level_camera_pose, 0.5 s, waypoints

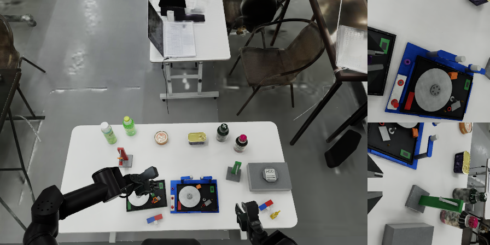R 253 1294 293, -16 64 75, 98 -1 21, 18. L -144 1317 393, 53 83 17, 33 -2 -94, 12. Camera 1437, 0 87 49, 100 0 0
R563824323484564575598499521018 L464829348553583517533498406012

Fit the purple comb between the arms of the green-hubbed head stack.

R563824323484564575598499521017 L459829348555583503507499400000
